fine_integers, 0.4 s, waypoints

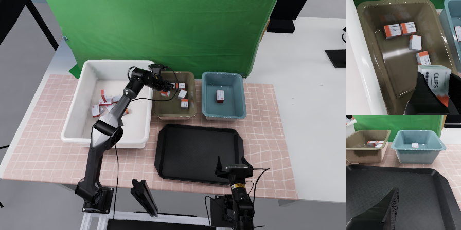R 172 -286 139, 95 5 -31, 6 -100 1, 100. L 503 25 190, 39 -39 -83, -27 -91 30, 31. Camera -142 -46 1029, 51 3 -86, 6 -100 1
17218,-28626,13858,-25256,-870,-18239,9980,50259,2515,19025,26852,-2840,6312,3149

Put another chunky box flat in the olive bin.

17219,-28629,13864,-25258,-873,-18241,9980,47112,-7102,10851,26680,1400,3228,2008
